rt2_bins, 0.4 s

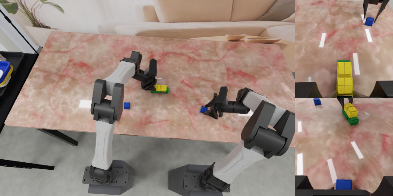R 344 -261 19, 28 76 -58, 94 -34 0, 43. L 459 24 37, 0 -82 -58, -100 -1 1, 29. Camera -2 45 787, 46 2 -89, 5 -100 1

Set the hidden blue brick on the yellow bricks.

0 128 128 128 128 128 128 170 128 128 128 128 128 128 175
